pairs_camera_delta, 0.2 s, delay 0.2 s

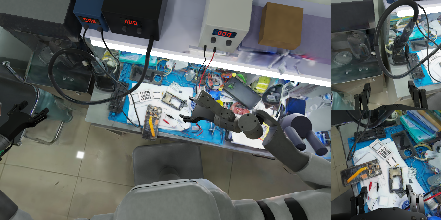R 82 -10 825, -70 -25 67, 48 -86 18, 72. L -435 -9 718, 27 -65 71, 95 29 -9, 72. Camera 1007, 0 -18 -98

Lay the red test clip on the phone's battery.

R: position x=-21 y=+15 z=+54 rotation rx=+0.5 ry=+0.8 rz=+1.3
